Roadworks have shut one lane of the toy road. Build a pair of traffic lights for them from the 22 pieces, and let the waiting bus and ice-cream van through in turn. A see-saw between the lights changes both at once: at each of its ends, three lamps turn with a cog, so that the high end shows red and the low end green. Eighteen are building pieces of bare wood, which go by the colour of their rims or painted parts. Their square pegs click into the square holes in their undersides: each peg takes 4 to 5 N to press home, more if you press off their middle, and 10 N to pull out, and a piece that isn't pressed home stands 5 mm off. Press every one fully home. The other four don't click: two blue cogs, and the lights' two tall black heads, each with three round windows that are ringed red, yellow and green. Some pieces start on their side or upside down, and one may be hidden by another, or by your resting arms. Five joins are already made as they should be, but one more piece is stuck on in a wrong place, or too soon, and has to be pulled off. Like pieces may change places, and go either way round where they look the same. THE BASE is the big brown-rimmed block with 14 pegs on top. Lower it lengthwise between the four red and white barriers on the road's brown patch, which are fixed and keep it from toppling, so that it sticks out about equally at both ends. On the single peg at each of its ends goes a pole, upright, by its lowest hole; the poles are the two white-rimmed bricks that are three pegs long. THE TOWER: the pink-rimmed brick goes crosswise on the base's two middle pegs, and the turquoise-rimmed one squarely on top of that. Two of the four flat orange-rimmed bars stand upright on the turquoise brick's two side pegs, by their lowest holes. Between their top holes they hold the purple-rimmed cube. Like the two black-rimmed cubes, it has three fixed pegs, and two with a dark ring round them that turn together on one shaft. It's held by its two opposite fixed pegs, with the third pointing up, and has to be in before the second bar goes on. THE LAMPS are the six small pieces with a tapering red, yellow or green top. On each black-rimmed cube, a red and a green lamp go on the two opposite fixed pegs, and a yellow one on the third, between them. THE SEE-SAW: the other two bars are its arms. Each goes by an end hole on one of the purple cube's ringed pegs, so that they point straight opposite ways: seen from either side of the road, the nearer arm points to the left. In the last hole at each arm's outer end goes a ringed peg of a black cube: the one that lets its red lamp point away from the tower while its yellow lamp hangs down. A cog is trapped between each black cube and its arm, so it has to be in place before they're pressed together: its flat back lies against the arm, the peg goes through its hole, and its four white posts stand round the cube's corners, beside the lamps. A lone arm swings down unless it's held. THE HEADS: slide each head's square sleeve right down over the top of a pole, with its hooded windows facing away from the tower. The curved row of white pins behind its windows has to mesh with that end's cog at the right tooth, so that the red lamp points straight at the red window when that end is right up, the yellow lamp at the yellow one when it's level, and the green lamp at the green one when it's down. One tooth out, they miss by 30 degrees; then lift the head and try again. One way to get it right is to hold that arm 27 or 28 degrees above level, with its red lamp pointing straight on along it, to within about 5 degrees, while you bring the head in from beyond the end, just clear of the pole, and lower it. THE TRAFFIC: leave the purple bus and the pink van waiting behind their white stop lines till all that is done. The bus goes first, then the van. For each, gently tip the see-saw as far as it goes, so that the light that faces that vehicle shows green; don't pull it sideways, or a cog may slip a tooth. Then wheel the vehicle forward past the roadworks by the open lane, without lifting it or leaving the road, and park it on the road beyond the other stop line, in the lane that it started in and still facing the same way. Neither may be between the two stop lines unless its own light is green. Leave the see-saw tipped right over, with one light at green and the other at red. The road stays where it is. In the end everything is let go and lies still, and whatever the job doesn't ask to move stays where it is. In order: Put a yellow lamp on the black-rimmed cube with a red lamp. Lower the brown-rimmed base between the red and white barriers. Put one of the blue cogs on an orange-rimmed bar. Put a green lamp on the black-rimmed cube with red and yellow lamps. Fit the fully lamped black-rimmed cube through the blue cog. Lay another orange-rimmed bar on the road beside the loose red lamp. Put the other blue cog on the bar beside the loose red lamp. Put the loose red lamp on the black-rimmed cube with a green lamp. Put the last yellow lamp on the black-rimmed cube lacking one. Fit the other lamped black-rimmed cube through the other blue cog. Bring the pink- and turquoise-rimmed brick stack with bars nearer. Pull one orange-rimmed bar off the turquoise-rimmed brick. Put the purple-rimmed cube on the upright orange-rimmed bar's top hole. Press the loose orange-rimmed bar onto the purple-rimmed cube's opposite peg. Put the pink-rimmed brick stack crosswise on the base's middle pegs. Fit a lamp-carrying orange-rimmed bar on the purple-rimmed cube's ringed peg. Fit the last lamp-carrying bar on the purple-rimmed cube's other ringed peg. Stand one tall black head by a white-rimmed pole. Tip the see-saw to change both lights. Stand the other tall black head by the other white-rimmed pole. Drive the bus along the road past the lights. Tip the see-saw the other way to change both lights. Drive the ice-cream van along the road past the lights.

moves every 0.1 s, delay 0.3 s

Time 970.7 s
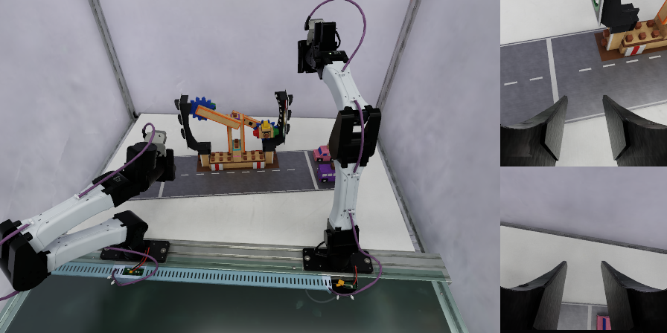C544 R552618502491532594599498510042 L432669431513535593599500487043

R529496490506494496500
R527499489506494496500
R525502487505494496500
R523503486505494496500
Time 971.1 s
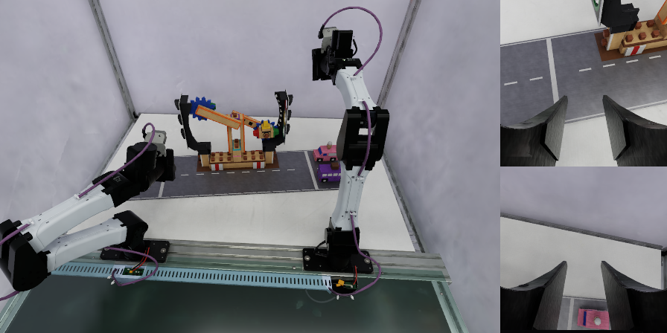C544 R564623500490534593599495512042 L432669431513535593599500487043

R520504485505494497500
R518506484505495497500
R516507483505495498500
R513508482504495498500
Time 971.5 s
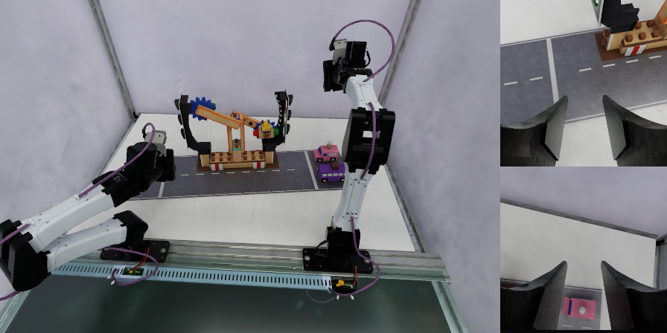C544 R575633495489539591599493515042 L432669431513535593599500487043

R511509482504495498500
R510510482504495499500
R507512481503495499500
R505514480503496499500
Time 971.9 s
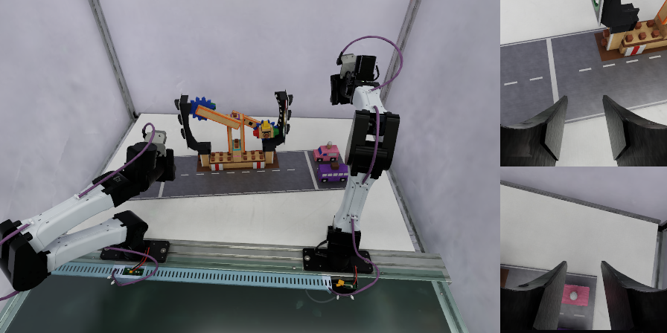C544 R581644489488544589598494516042 L432669431513535593599500487043

R503513480503496499500
R499514479503496500500
R498514480503496500500
R498514481503496500500
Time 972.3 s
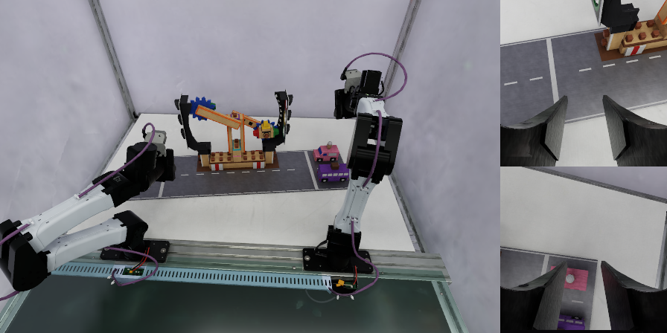C544 R584656482486549586598497518042 L432669431513535593599500487043

R496513484503497500500
R496509488503497500500
R496505491504497500500
R496500494505497500500
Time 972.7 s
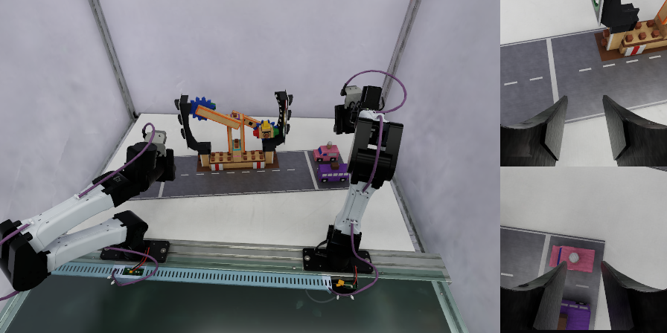C544 R584667473484553583598500519042 L432669431513535593599500487043

R498494498506497499500
R498492502506498499500
R498491506506498499500
R497494506506498499500
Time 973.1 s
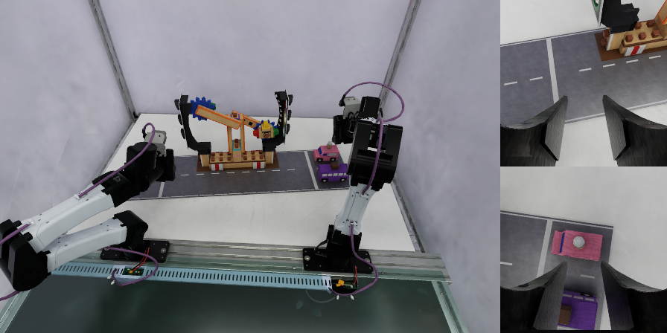C544 R583674468483556581598502519042 L432669431513535593599500487043

R497497505505498499500
R496499505504498500500
R497499506504498500500
R497500508504498500500
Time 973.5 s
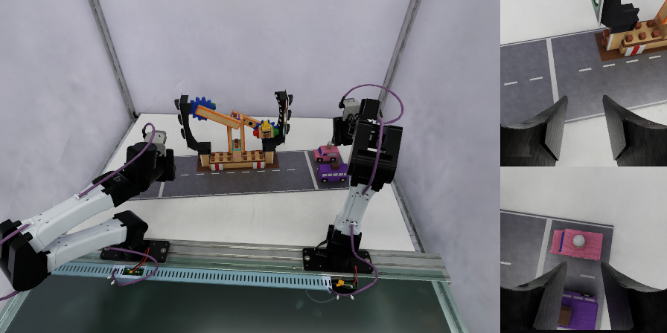C544 R583675468483555581598501520042 L432669431513535593599500487043

R497501508504498500500
R497501507503498500500
R497499506503498500500
R497497505503498500500
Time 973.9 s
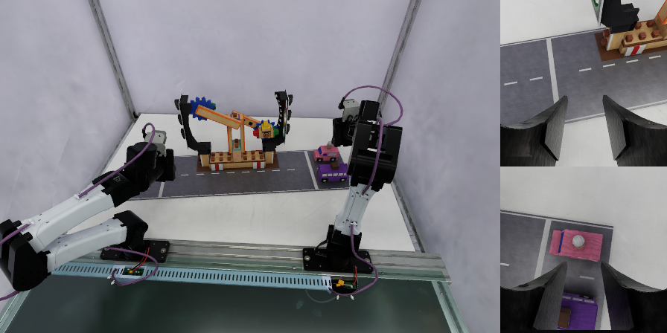C544 R583676469483554582598501520042 L432669431513535593599500487043

R497497505503498500500
R497497504
R496498504
R496498504
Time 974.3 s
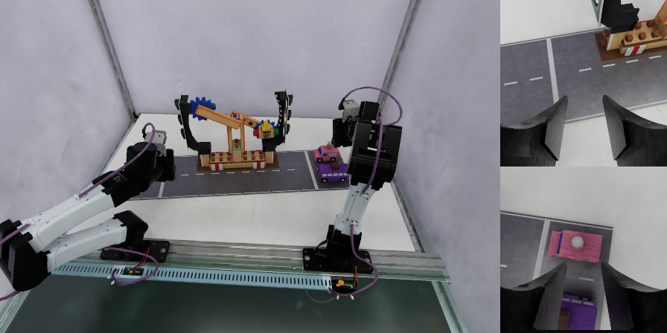C544 R583677469483554582598500520042 L432669431513535593599500487043

R496498504
R497497504
R496497504
R496497504
R496497504
R497497504
R496497504
R496498504
R496498503
R496499503
R496499503
R496499503
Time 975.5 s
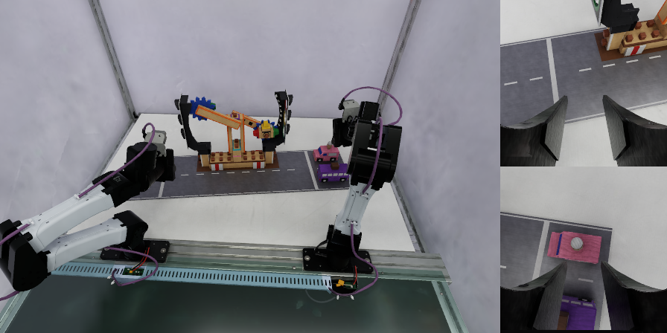C544 R583677470484553583598500520042 L432669431513535593599500487043

R496499503
R496499503
R496499503
R496499502
R496499502
R497499501
R497500501
R497500501
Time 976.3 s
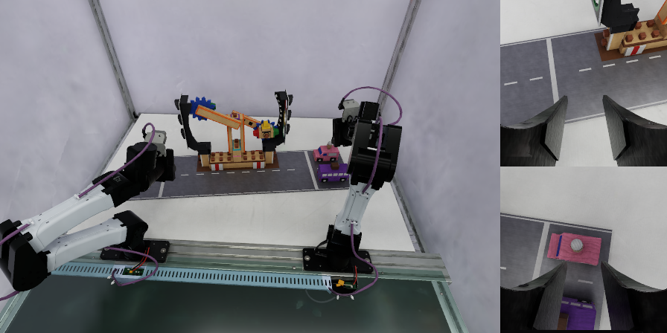C544 R583676470483552583598500520042 L432669431513535593599500487043

R496502502
R495505503
R493510507
R492515510
R492518512
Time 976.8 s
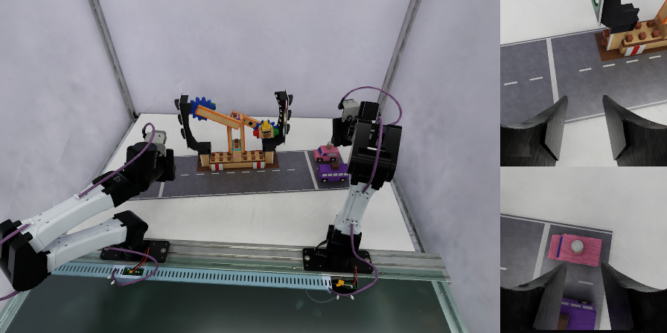C544 R583676471483552584598500521042 L432669431513535593599500487043

R493517512
R497510509
R500507509501503500500
R502505509501504499500
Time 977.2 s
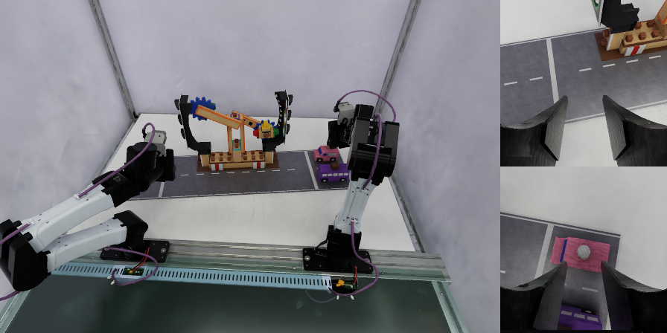C544 R580681473480553583597500523042 L432669431513535593599500487043

R502506508500504499500
R502507507500504500500
R502506507500503500500
R503505508501503500500
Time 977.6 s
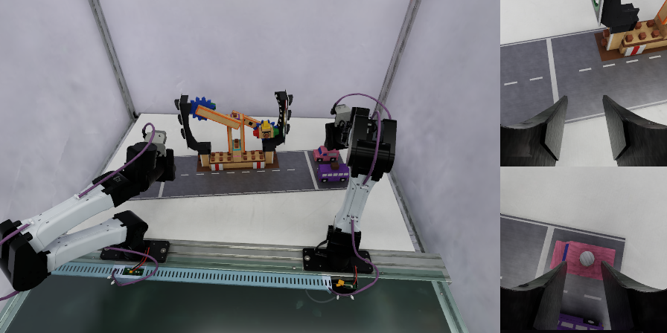C544 R578685475479552583597500524042 L432669431513535593599500487043

R503505507500503499500
R502503506500503499500
R502500505501503499500
R503497505501503499500
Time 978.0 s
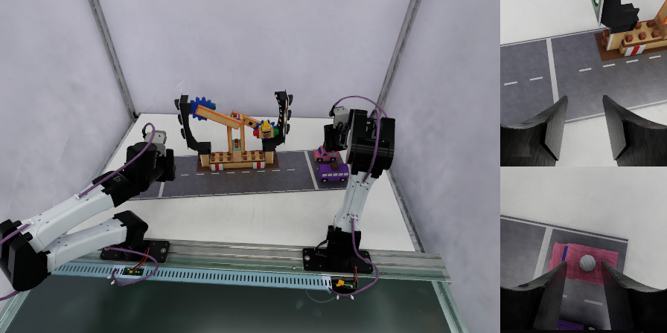C544 R578687476479553582597501524042 L432669431513535593599500487043

R504497504501503500500
R504498503500503500500
R503498503500503500500
R504498503500503500500
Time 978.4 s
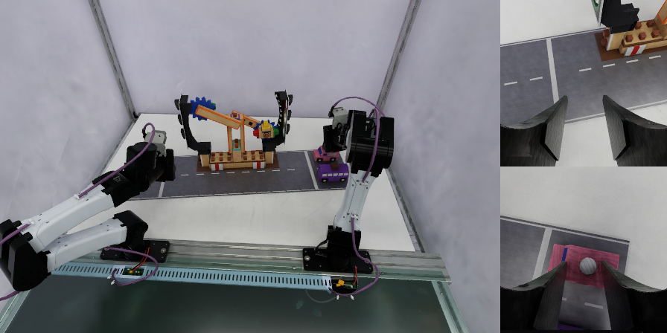C544 R578689477479553582597500524042 L432669431513535593599500487043

R504498503500503500500
R503498503500503500500
R503498503500503500500
R504497503500503500500
R504497503501503500500
R503497503500503500500
R503497503500503500500
R504498502500503500500
R503498502500503500500
R503498502500503500500
R503498502500503500500
R504498502500503500500
R503498502500503500500
R503498502500503500500
R503498502
R503498502
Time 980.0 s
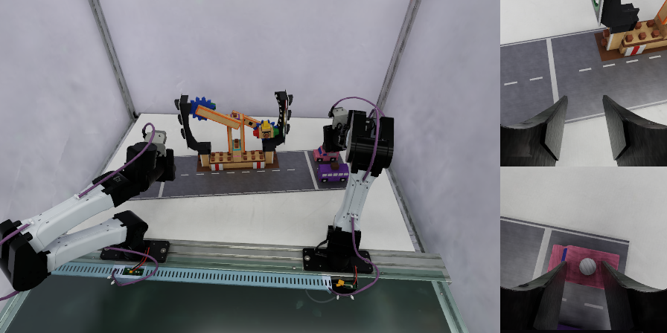C544 R578689477480553582597500524042 L432669431513535593599500487043

R503498502
R503497502
R502498502
R501497502
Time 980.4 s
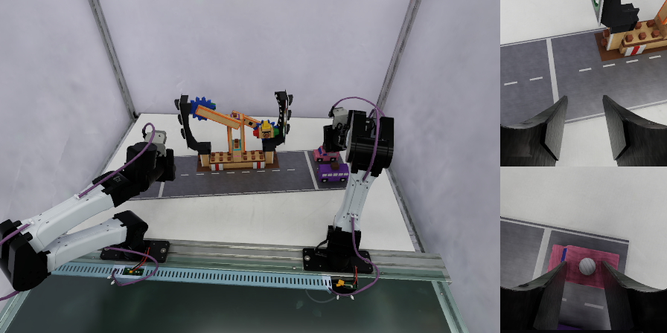C544 R578689477480553583597501523042 L432669431513535593599500487043

R501497502
R501497502
R501497502501500499460
R500497502501500499460
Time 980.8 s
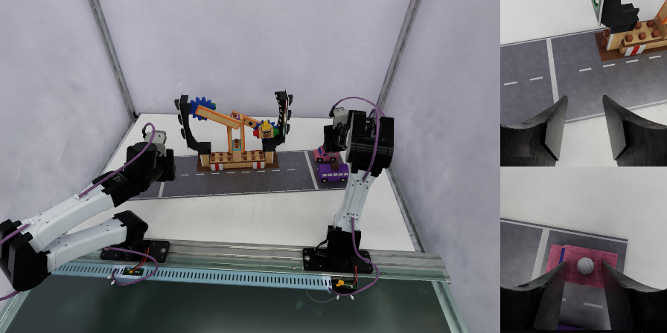C544 R578689477481553583598501522042 L432669431513535593599500487043

R501497502501500499472
R500497502501500499483
R500497502501500499483
R500497502501500499483
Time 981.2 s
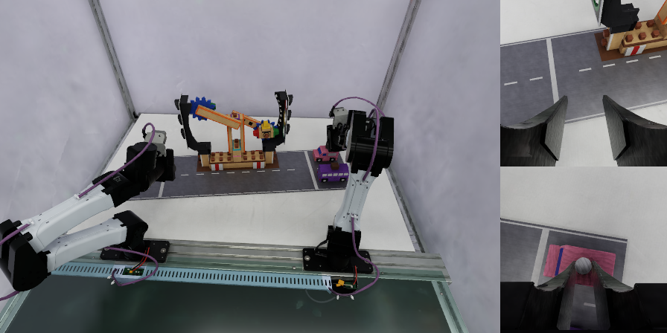C544 R579689477481553583598501521019 L432669431513535593599500487043

R501497502
R501497502
R500497502
R500497502
R500497502
R501497502
R501497502
R501497502
R500497502
R501497502
R501497502
R500497502
R501497502
R501497502
R500497502
R501497502
R501497502
R500497502
R501497502
R501497502
R501497501
R501497502
R501497502
R501497502
R501497501
R500500501
R499502500500498500490
R495504499500494500490
R492506498500490500490
R487506498500483500490
R483506496500477500490
R480506494499473500490
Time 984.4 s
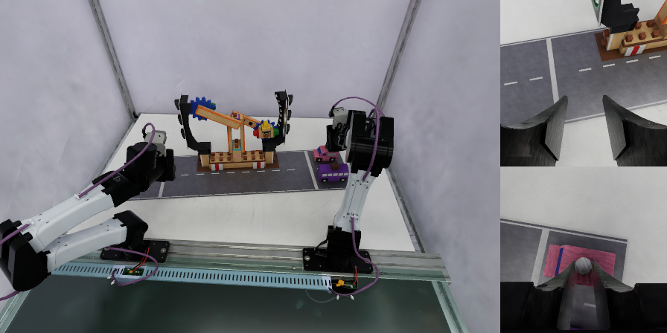C544 R578689477482553583598500521019 L432669431513535593599500487043

R477507490498471500490
R476507485497471500490
R474507480497471500490
R471508475496472501490
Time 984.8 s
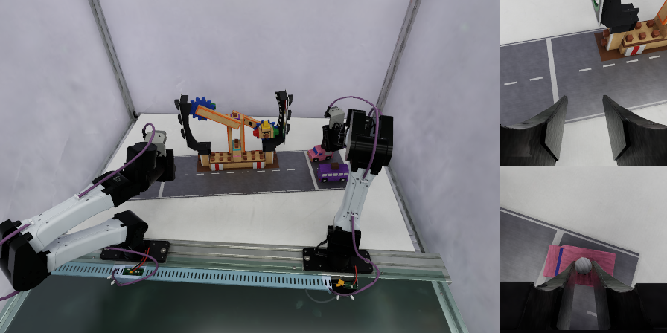C544 R573689478466551579592499540019 L432669431513535593599500487043

R468508472496473501490
R467508469495475502490
R465508467495477502490
R464509464494481502490
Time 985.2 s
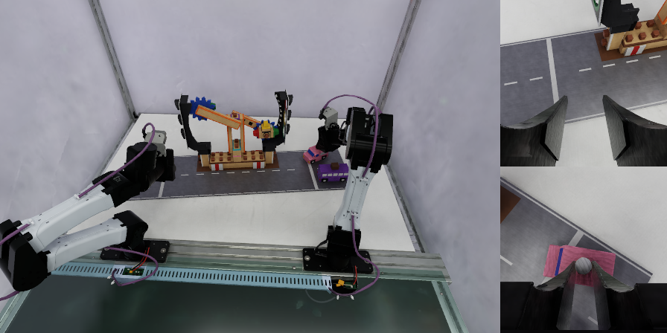C544 R567689476450551570580496560019 L432669431513535593599500487043

R466509463494485502490
R468509461494490501490
R468508459494492502490
R470508459494496502490
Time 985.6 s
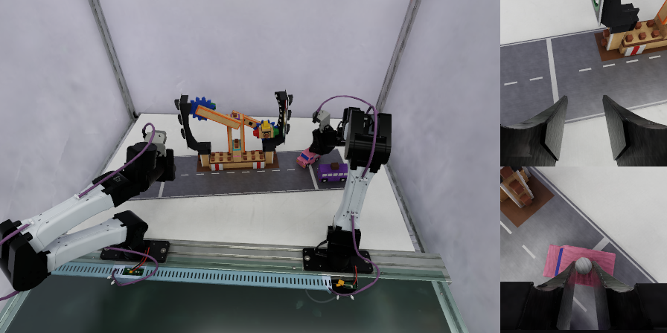C544 R560688472439551560568496573019 L432669431513535593599500487043

R473508462495500501490
R475508464495504501490
R477508468495508501490
R480507472495511501490
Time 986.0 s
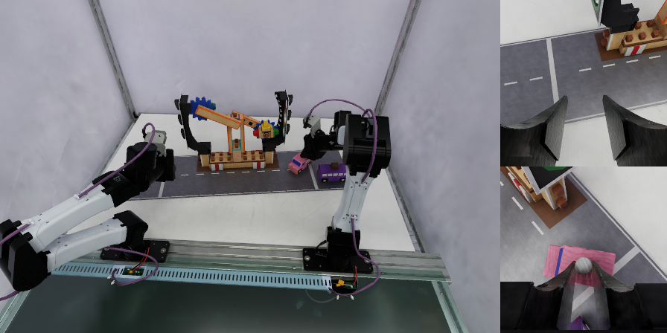C544 R548689463433551554561496579019 L432669431513535593599500487043

R482507476495514501490
R485507480496515500490
R487507483496516500490
R491506487497517500490
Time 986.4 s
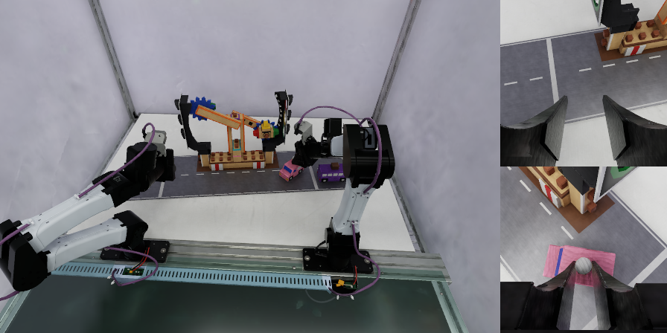C544 R540689455434551556564498577019 L432669431513535593599500487043

R494506489497518500490
R496506491498518500490
R497506491497518500490
R498506492497518500490
